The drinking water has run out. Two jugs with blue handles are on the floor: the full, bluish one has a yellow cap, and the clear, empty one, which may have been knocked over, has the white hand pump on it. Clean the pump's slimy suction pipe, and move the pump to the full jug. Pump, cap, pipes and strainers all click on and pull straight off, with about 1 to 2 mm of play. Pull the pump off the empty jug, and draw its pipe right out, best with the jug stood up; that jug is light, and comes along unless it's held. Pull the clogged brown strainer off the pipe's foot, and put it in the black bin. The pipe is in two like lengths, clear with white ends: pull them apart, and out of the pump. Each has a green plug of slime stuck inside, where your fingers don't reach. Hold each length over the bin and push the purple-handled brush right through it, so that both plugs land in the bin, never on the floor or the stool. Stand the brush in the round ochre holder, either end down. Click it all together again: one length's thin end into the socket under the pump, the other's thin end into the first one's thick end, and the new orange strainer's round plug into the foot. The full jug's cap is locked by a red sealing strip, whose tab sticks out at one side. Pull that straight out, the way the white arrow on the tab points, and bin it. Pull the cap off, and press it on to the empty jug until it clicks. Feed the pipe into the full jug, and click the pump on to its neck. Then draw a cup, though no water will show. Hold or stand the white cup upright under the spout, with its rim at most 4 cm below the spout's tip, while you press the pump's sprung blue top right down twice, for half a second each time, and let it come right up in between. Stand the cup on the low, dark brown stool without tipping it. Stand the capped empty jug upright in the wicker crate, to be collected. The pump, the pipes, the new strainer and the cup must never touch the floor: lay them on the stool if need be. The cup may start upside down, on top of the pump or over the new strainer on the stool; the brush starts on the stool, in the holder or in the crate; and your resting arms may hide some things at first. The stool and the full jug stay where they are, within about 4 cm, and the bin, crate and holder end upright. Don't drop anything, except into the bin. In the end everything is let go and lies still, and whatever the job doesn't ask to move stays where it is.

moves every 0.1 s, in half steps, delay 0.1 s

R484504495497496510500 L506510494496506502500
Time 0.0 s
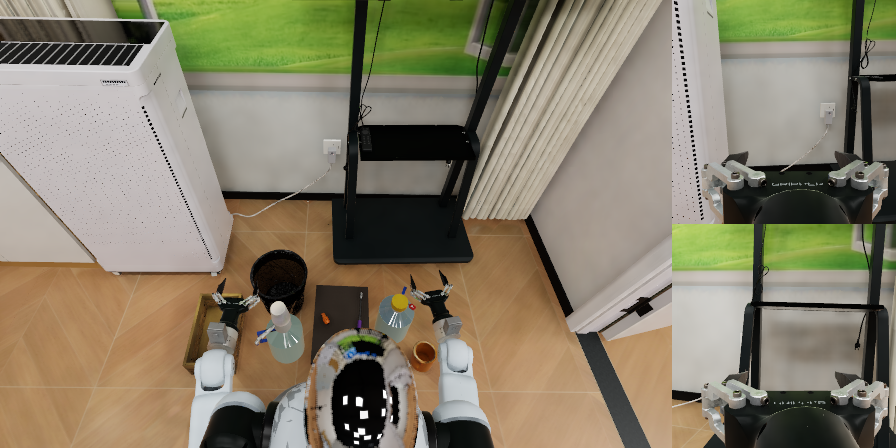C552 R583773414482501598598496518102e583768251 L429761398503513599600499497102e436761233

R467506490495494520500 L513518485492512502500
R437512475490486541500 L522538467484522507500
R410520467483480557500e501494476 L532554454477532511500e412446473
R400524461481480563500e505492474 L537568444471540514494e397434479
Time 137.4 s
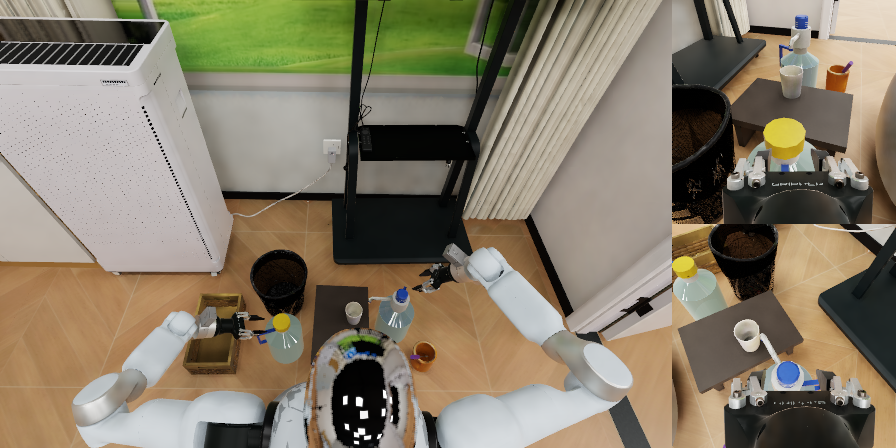C552 R577778404455585526550501586061e642699301 L440820379577557528534500406047e378721287

L433544492498498504495
L454530496
L480514499
L492508498
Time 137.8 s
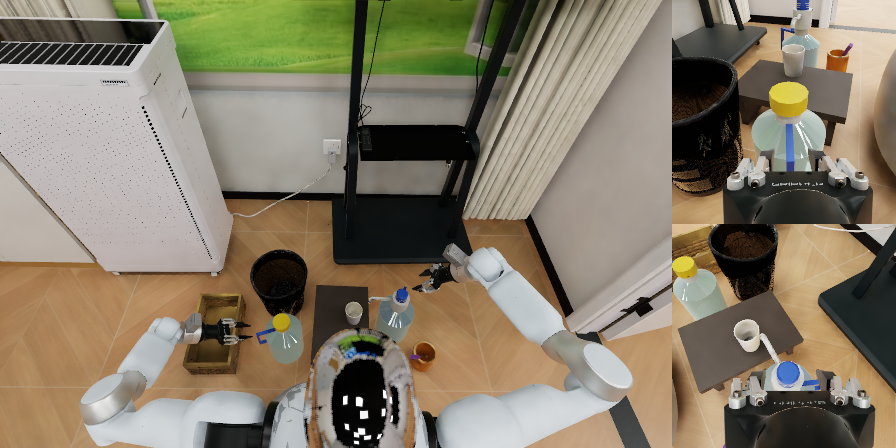C552 R577778404455585526550501586061e642699301 L428827377576559528534500406041e380725288

hold
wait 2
L512512503
L524520507
L541530512
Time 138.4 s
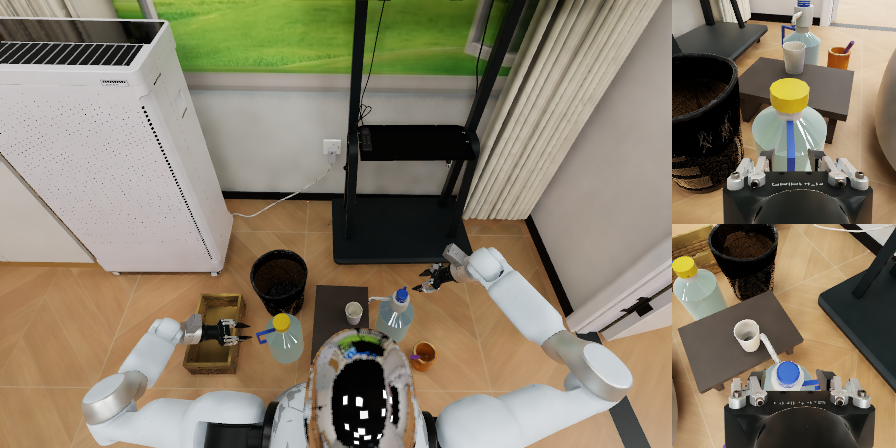C552 R577778404455585526550501586061e642699301 L429829377576559528534500406041e381726289

L549536517
L553538519
L551538517
L535528514
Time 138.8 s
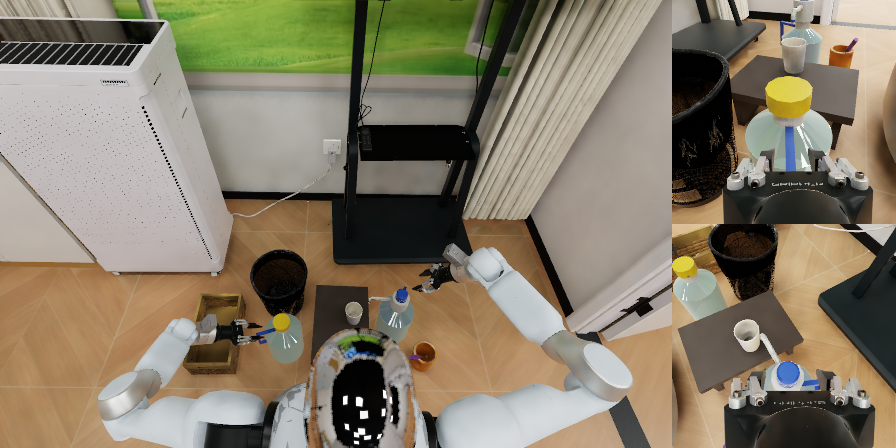C552 R577778404455585526550501586061e642699301 L440837381576559528534500406041e385733292

L523518509
L506510506500500500460
L500506502500500500460
L498502502500500500471
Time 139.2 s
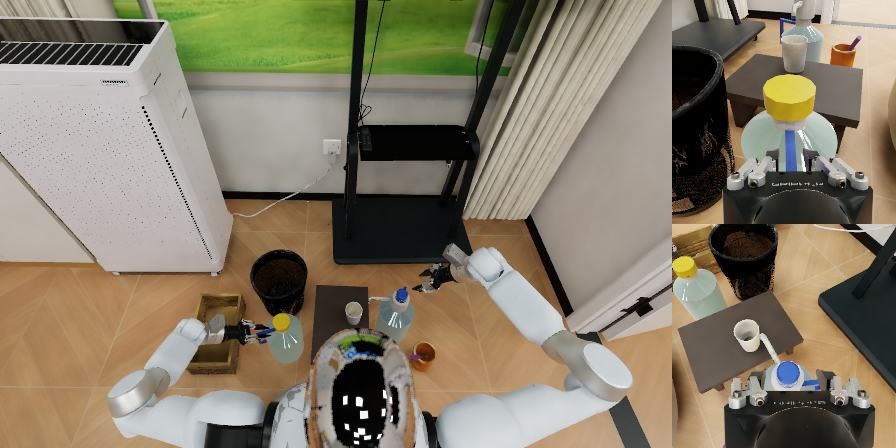C552 R577778404455585526550501586061e642699301 L443840382576559527534500406020e387736294

L498500500500500500489
L498500500500500500489
L498500500500500500489
L498482500
L498462500
L486432497500490500490
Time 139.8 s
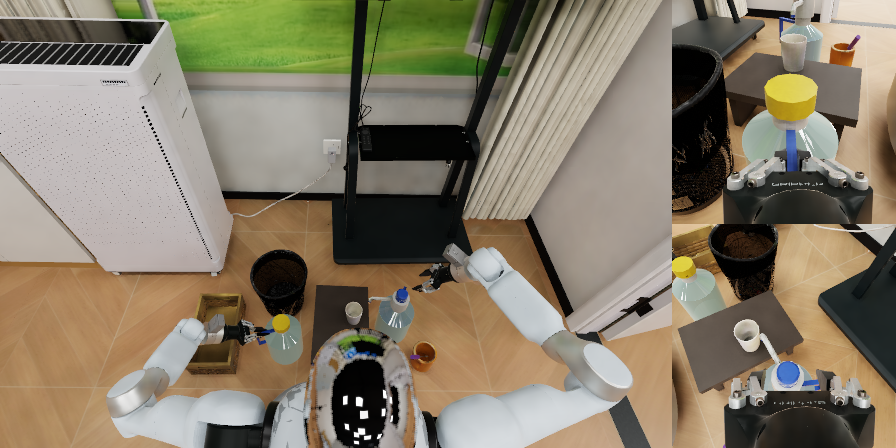C552 R577778404455585526550501586061e642699301 L443839381576559527534499406012e386733292

L478408495502482498490
L449400475504466498490e440388417
L428400460504450498490e440350417
L419408444500446500490
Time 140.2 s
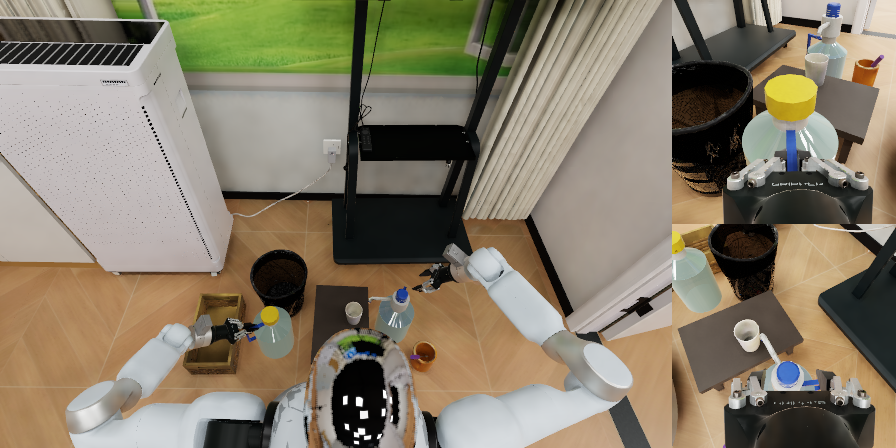C552 R577778404455585526550501586061e642699301 L432822379568559544554500416012e376715282

L425410444498448498490
L420426464500442498490
L405448479498436500490
L398472503498432498490
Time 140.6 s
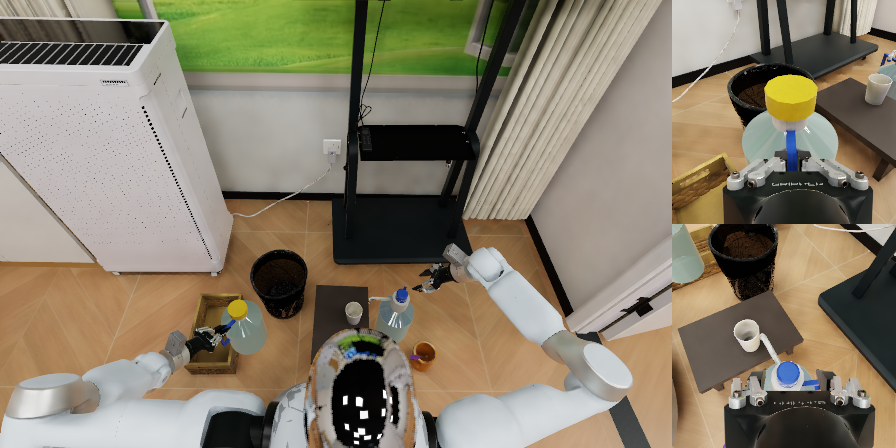C552 R577778404455585526550501586061e642699301 L410805373541558570586501449012e371681279

L395486530500432498490
L410494541502440498490
L422494546502450500490
L452492539504466498490
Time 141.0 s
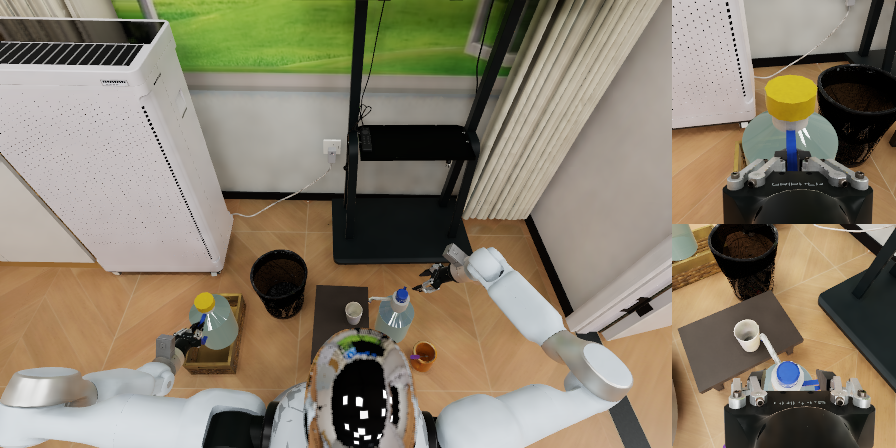C552 R577778404455585526550501586061e642699301 L388805377504560580600501495012e372675280

L472486534506480498490
L489488521504492500490
L497490514
L501490512
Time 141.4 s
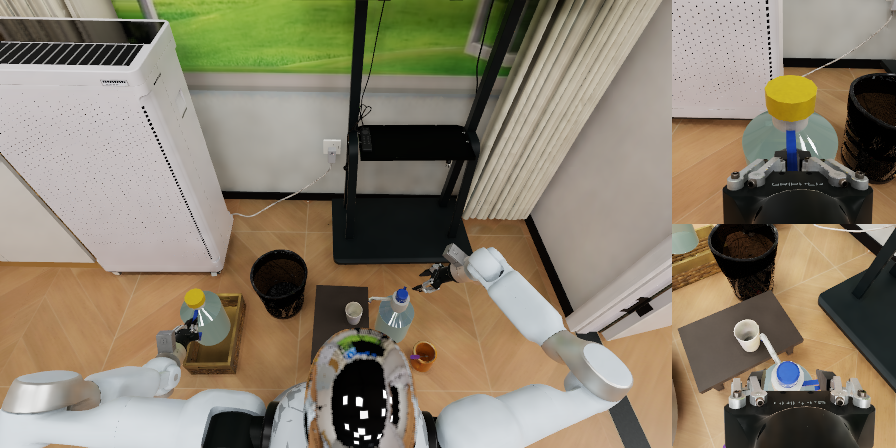C552 R577778404455585526550501586061e642699301 L382805380494560580600500508012e371678279

L501488512
L499488512
L499488512
L499490510
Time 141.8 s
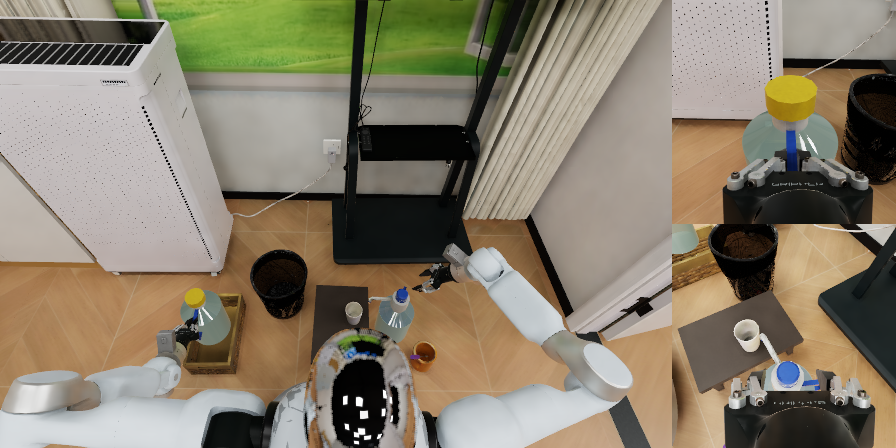C552 R577778404455585526550501586061e642699301 L383804381494559580600500508012e371678279

L498494506
L498496504
hold
hold
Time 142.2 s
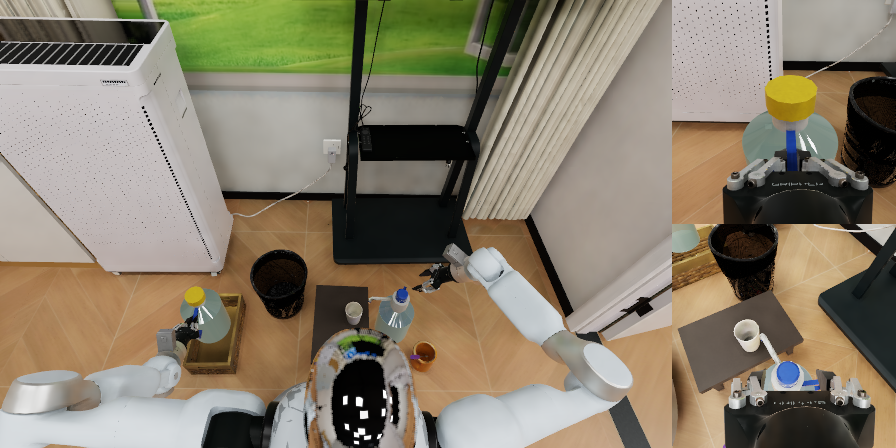C552 R577778404455585526550501586061e642699301 L382803382494559581600500508012e371679279

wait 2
L500516500
L500532502502500500490
L500540498
L500538496
L498544498
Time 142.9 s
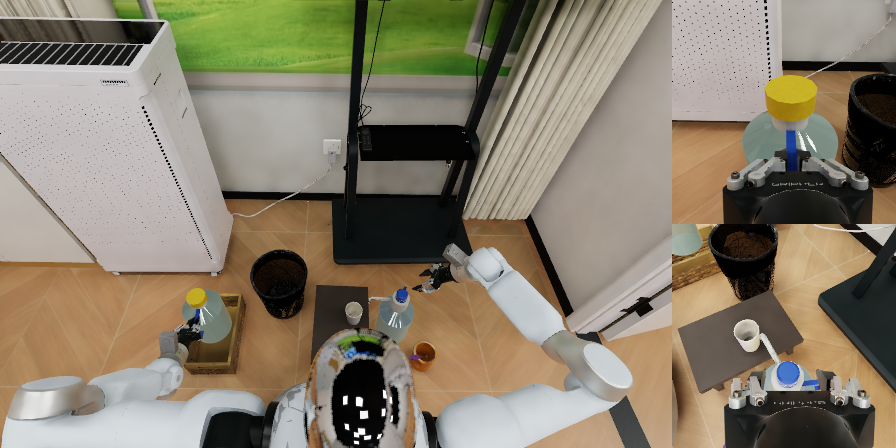C552 R577778404455585526550501586061e642699301 L383809382494557582600500508012e371686278

L500552498
L500570496
L500582498
L498586498
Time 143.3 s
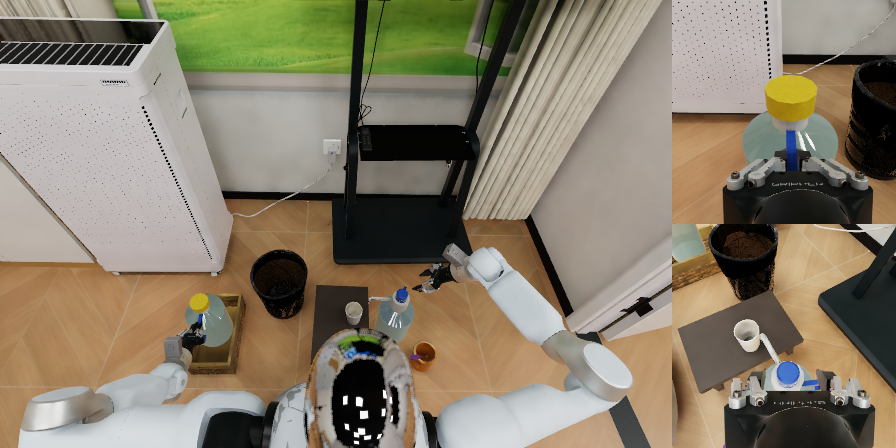C552 R577778404455585526550501586061e642699301 L383820382494557582600500507012e371697276

L496582498
L496560498
L498544494
L500526496
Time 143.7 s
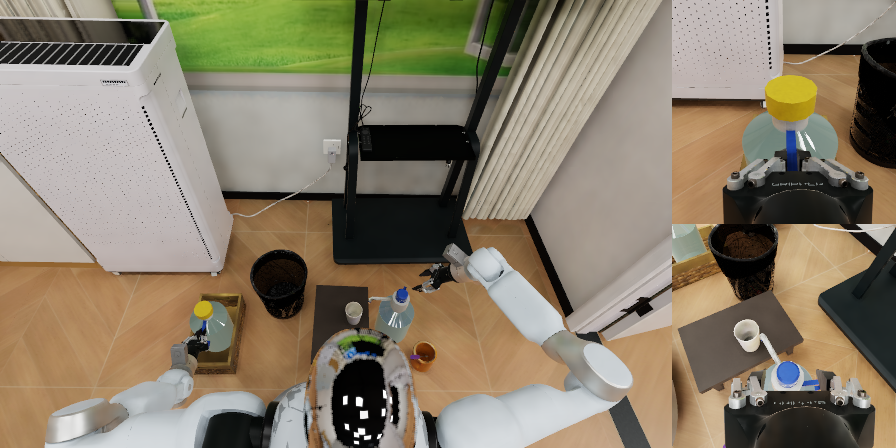C552 R577778404455585526550501586061e642699301 L382834382493557582600500508012e374712274

L504520496e507522490
L506518496e507520490
L504516496
L502510496
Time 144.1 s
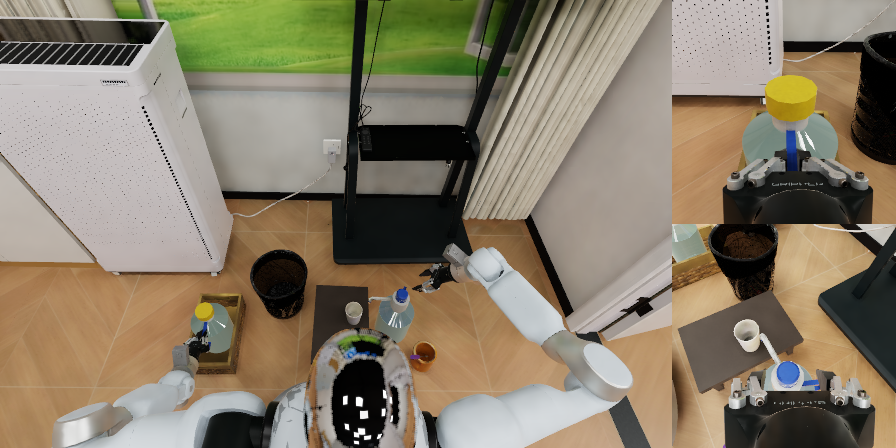C552 R577778404455585526550501586061e642699301 L382837382493557582600500508012e375716272

L504506498
L506504498500500500530
L506502496500500500530
L507492472498500498525
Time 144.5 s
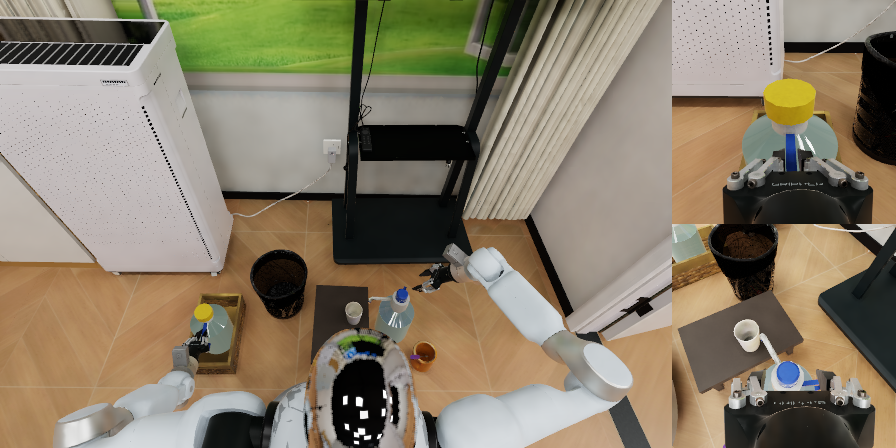C552 R577778404455585526550501586061e642699301 L381837383493556582600501508024e375715272

L509482447498500498508
L512468417
L518460395494502498500
L519478409492502498500
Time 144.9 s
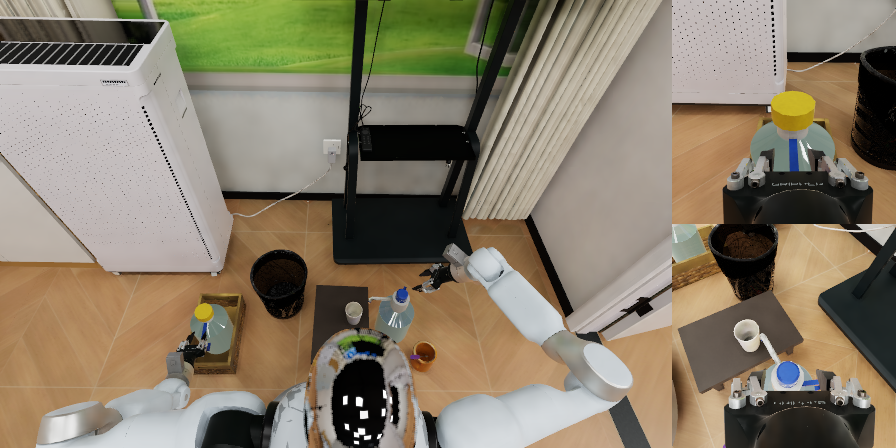C552 R577778404455585526550501586061e642699301 L381827375492554584600501509041e373706272

L518494433492502498500
L514504461494502496500
L507512476494500498500
L505514482
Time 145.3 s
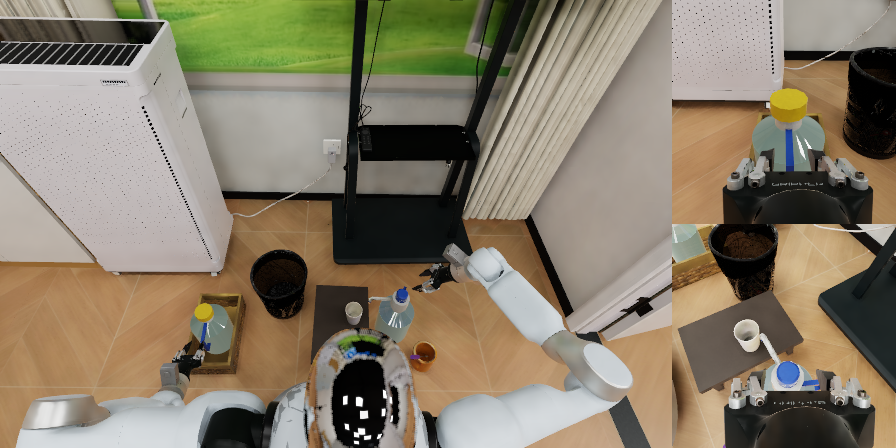C552 R577778404455585526550501586061e642699301 L382823366493555583600500508041e371696274

L505514482
L505514484
L505514484
L503512488
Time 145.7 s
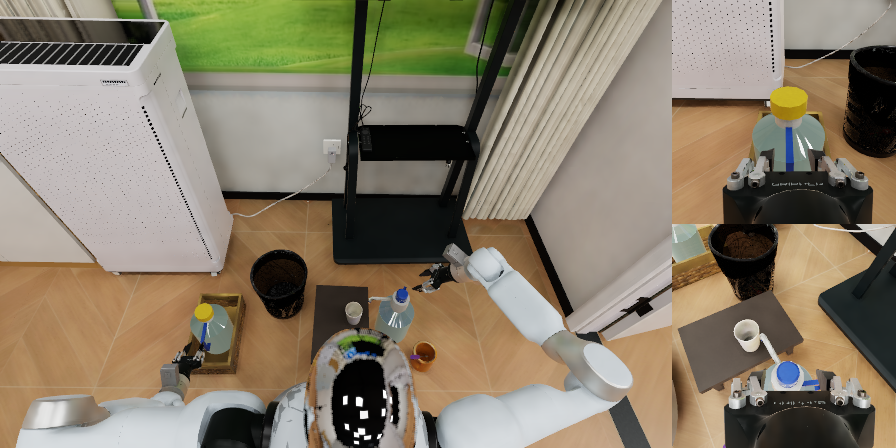C552 R577778404455585526550501586061e642699301 L383824365493556583600500508041e371696274

L502508492
L502504496
hold
hold
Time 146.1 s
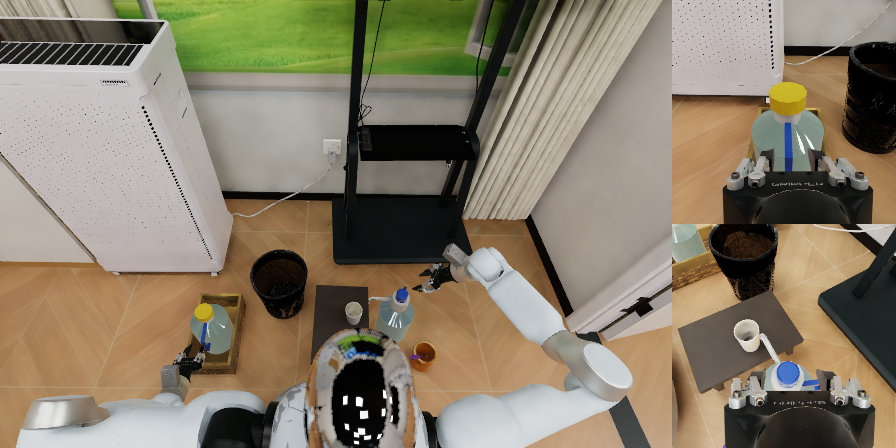C552 R577778404455585526550501586061e642699301 L383825364493557582600500508041e371696274

hold
hold
hold
hold
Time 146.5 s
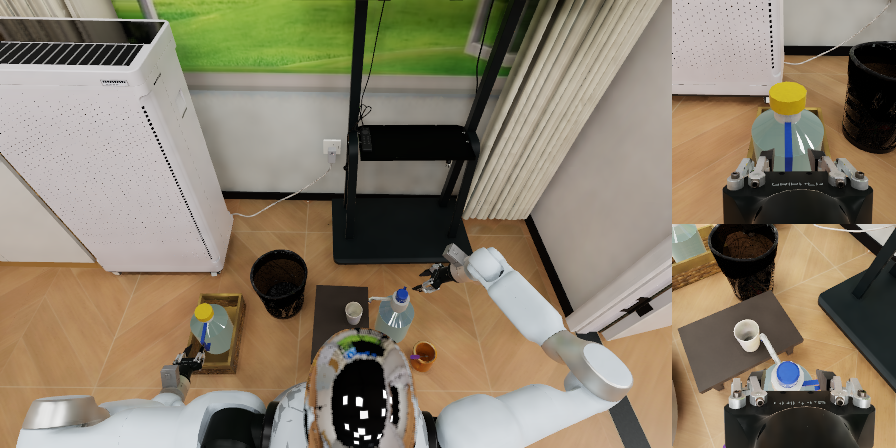C552 R577778404455585526550501586061e642699301 L383825364493557582600500508041e371696274

hold
hold
hold
hold
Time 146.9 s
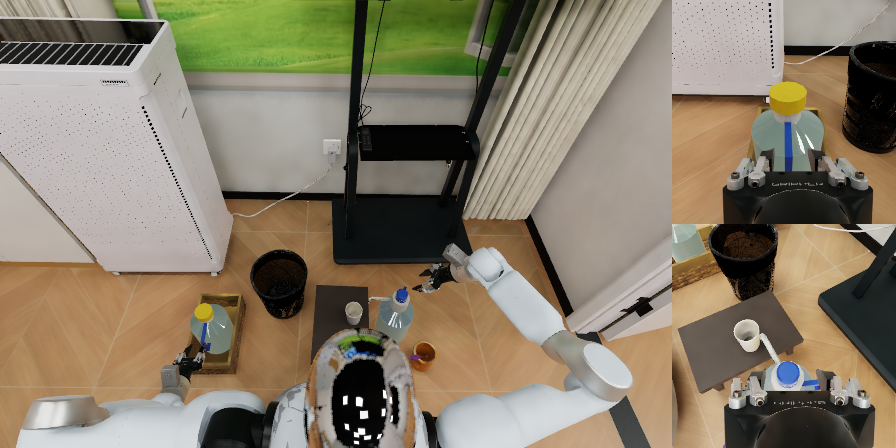C552 R577778404455585526550501586061e642699301 L383825364493557582600500508041e371696274

hold
hold
hold
hold
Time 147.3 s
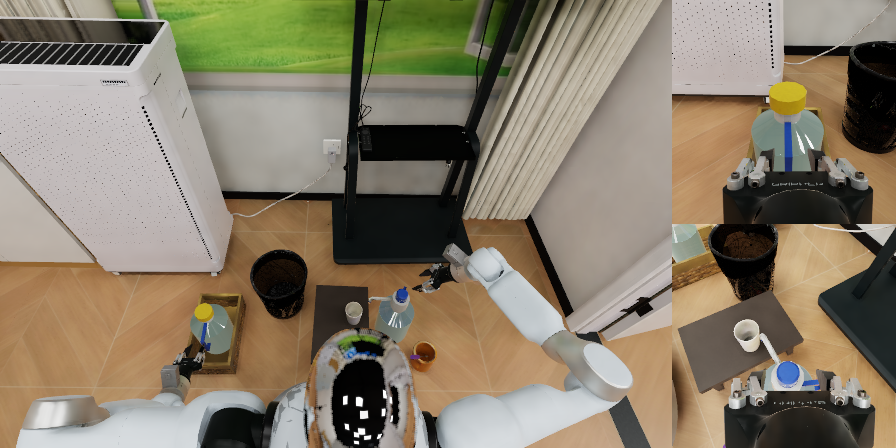C552 R577778404455585526550501586061e642699301 L383825364493557582600500508041e371696274

done
